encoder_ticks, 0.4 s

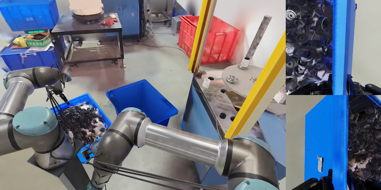R joints -2 -187 -65 22 71 111, 253 438 215, 36 61 -71, 36 61 70, 30. L joints 132 6 30 -106 -108 73, 517 886 219, -3 -44 -90, 44 80 -41, 27. Camera -193 -134 1236, 69 29 -66, 38 -92 0
2020,-81,1314,2303,2852,3311,30,3555,2113,2385,843,819,2873,27

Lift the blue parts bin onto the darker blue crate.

2020,-70,1302,2324,2860,3305,0,3563,2091,2436,816,810,2871,0
